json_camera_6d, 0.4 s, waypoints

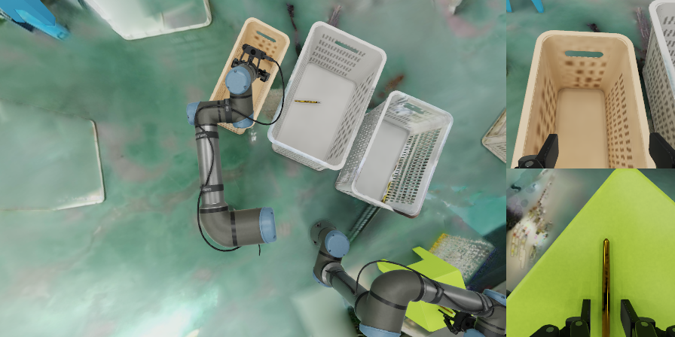R 871 639 1166, -13 -3 99, 52 -85 5, 32. L 4 -415 1045, 19 -49 85, 91 40 3, 87. Camera 1434, 6 -2 -100
{"right": {"position": [0.871, 0.639, 1.166], "rotation": [-0.842, -0.524, -0.126, 0.523, -0.851, 0.047], "gripper": 0.032}, "left": {"position": [0.004, -0.415, 1.045], "rotation": [0.359, -0.773, -0.523, 0.915, 0.403, 0.031], "gripper": 0.087}}

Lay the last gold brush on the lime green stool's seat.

{"right": {"position": [0.873, 0.638, 1.130], "rotation": [-0.842, -0.524, -0.126, 0.523, -0.851, 0.047], "gripper": 0.033}, "left": {"position": [0.004, -0.415, 1.045], "rotation": [0.358, -0.772, -0.525, 0.915, 0.403, 0.032], "gripper": 0.087}}
